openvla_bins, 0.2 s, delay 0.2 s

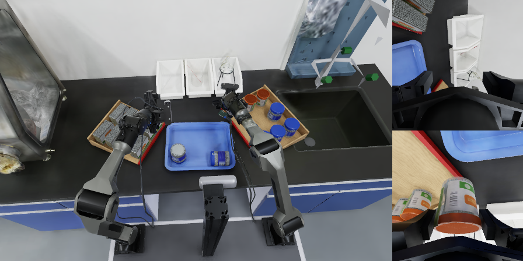R 164 -124 1169, 11 -1 99, -99 -10 11, 67. L -154 -91 954, 21 -34 92, -4 -94 -34, 84. Camera 1032, -1 -55 -83

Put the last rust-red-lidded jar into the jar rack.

132 125 130 129 130 131 149 128 128 128 128 128 128 253
